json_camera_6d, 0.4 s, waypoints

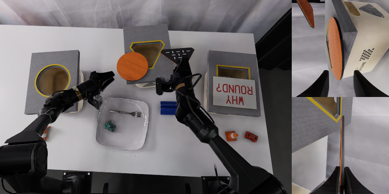R 129 -122 671, 5 -72 69, -4 -69 -72, 5. L -145 -81 740, 78 -48 40, -21 41 89, 32. Camera 859, -1 -29 -96
{"right": {"position": [0.129, -0.122, 0.671], "rotation": [-0.998, -0.008, 0.063, -0.040, -0.695, -0.718], "gripper": 0.005}, "left": {"position": [-0.145, -0.081, 0.740], "rotation": [0.588, 0.778, -0.221, -0.206, 0.408, 0.889], "gripper": 0.032}}

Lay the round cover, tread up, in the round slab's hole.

{"right": {"position": [0.129, -0.122, 0.671], "rotation": [-0.998, -0.007, 0.061, -0.040, -0.695, -0.718], "gripper": 0.000}, "left": {"position": [-0.141, -0.078, 0.747], "rotation": [0.578, 0.782, -0.234, -0.207, 0.418, 0.885], "gripper": 0.031}}
